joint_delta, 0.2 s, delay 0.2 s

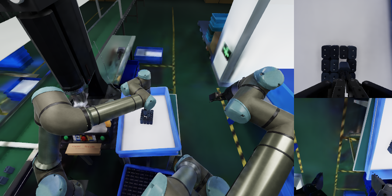R joints 45 -127 111 -95 -70 -40, 376 -438 444, 47 2 -88, -1 100 2, 88. L joints 41 -61 80 -108 -92 -44, 532 -38 175, -4 0 -100, 8 100 0, 4. Camera -115 -68 997, 67 2 -74, 1 -100 -1

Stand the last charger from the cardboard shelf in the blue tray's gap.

R500500500500500500501 L500504509488499500497
